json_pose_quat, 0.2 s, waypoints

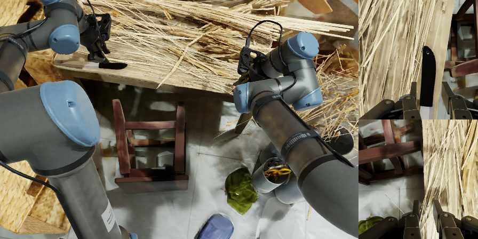R 664 -53 62, -1 42 -91, 100 1 0, 19. L 687 418 70, 5 -26 -97, -98 -20 0, 34. Camera 136 35 1010, 36 8 -93, 21 -98 0
{"right": {"position": [0.664, -0.053, 0.062], "rotation": [0.155, -0.686, -0.694, -0.151], "gripper": 0.019}, "left": {"position": [0.687, 0.418, 0.070], "rotation": [0.084, 0.767, -0.628, 0.101], "gripper": 0.034}}

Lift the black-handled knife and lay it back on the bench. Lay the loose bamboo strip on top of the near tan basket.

{"right": {"position": [0.668, -0.049, 0.053], "rotation": [0.155, -0.687, -0.694, -0.151], "gripper": 0.020}, "left": {"position": [0.687, 0.417, 0.070]}}
